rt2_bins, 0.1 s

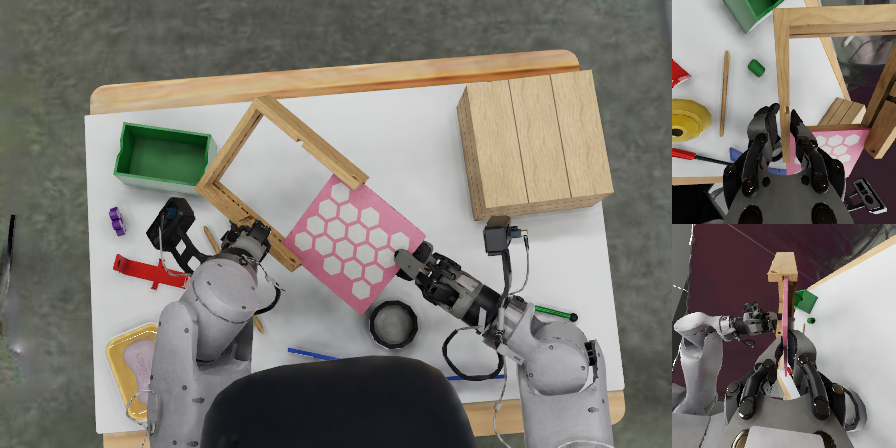R 335 -109 180, 62 78 -5, 36 -34 -87, 5. L 388 88 144, 52 -16 -84, 61 -61 50, 13. Camera 186 -9 1345, 17 -1 -99, -8 -100 0

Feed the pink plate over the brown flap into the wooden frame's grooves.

0 133 133 128 128 128 128 255 128 128 128 128 128 128 255
